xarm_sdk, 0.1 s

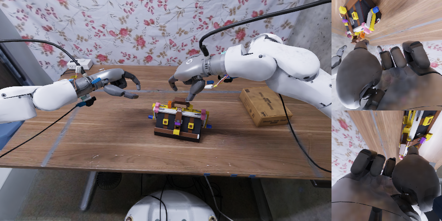R 499 -33 219, 22 2 -97, -75 -63 -18, 49, tips -45 -131 237, -44 -192 238, -13 -138 139, 5 -143 129, 24 -149 124. L 527 139 199, 0 -67 -74, 100 -6 5, 31, tips -57 147 225, -55 186 225, -25 148 130, -6 153 123, 13 163 111. Camera 39 18 617, 69 2 -73, 1 -100 -1
right.set_servo_cartesian([498.9, -33.2, 218.6, -169.3, -7.4, -51.5])
right.set_gripper_position(446)
right.move_thumb(-45.0, -131.3, 237.4)
right.move_index(-43.9, -192.3, 238.4)
right.move_middle(-12.8, -138.5, 139.2)
right.move_ring(4.9, -143.4, 129.4)
right.move_little(24.1, -148.9, 124.0)
left.set_servo_cartesian([527.0, 139.5, 199.5, 176.0, 42.2, 83.8])
left.set_gripper_position(274)
left.move_thumb(-56.6, 147.4, 224.8)
left.move_index(-55.2, 185.8, 224.9)
left.move_middle(-24.8, 147.6, 130.0)
left.move_ring(-5.9, 152.6, 122.5)
left.move_little(12.6, 163.0, 111.1)

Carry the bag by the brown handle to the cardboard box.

right.set_servo_cartesian([502.0, -32.8, 223.7, -170.6, -12.0, -42.8])
right.set_gripper_position(503)
right.move_thumb(-45.4, -130.5, 237.5)
right.move_index(-44.3, -193.3, 238.5)
right.move_ring(4.9, -143.5, 129.3)
right.move_little(24.0, -148.9, 124.0)
left.set_servo_cartesian([526.9, 139.5, 199.2, 175.9, 42.2, 83.7])
left.set_gripper_position(303)
left.move_thumb(-56.2, 148.2, 224.6)
left.move_index(-54.9, 185.0, 224.7)
